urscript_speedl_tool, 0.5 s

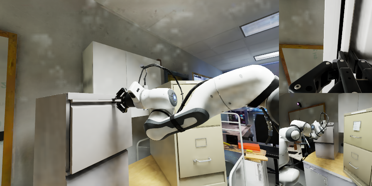R -141 -19 679, -81 -1 59, 0 100 1, 15. Camera 73, 0 -8 100, 100 4 0

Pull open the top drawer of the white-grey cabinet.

speedl(in_tool([0.000, -0.001, -0.253, 0.00, -0.01, 0.00]), a=5)
rq_move(255)
